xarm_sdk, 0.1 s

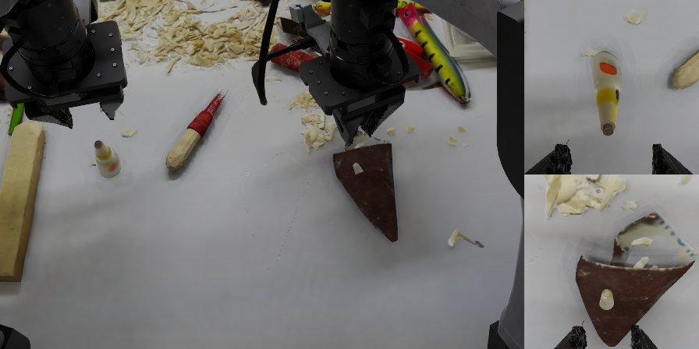R 268 -104 72, -20 -6 -98, 40 -92 -2, 23. L 256 166 133, 2 -3 -100, 19 -98 3, 40. Camera -112 -1 739, 44 0 -90, -1 -100 0
right.set_servo_cartesian([268.4, -103.7, 72.3, -178.7, 12.0, 23.6])
right.set_gripper_position(207)
left.set_servo_cartesian([255.6, 166.1, 133.3, 178.3, -0.8, 11.0])
left.set_gripper_position(365)

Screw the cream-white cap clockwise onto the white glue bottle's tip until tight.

right.set_servo_cartesian([267.1, -100.7, 65.3, -180.2, 13.9, 23.7])
right.set_gripper_position(200)
left.set_servo_cartesian([252.3, 164.4, 123.4, 180.2, 0.6, 11.4])
left.set_gripper_position(359)
